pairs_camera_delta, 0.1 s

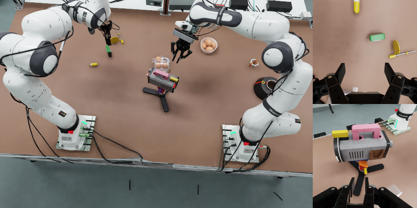R 115 -260 1207, -39 81 44, -85 -50 17, 26. L -296 -405 1277, -6 33 94, -16 -94 32, 78. Camera 1276, 1 -36 -93

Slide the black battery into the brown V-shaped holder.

R: position x=+0 y=+0 z=+0 | L: position x=-14 y=-13 z=+37 rotation rx=-1.0 ry=-0.2 rz=-2.0
